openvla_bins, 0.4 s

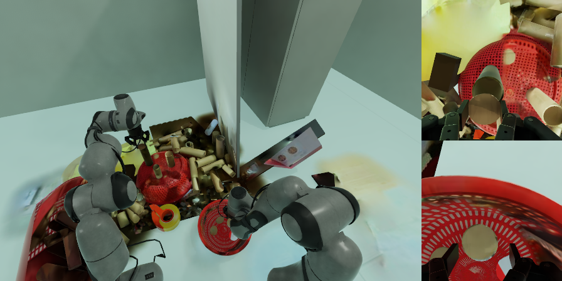R 130 470 1125, 2 68 73, 75 48 -46, 70. L -420 29 1171, 1 68 73, 92 -29 25, 45. Camera 1180, -1 -69 -73

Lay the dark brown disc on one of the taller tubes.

128 134 135 128 128 128 203 128 131 135 128 128 128 15
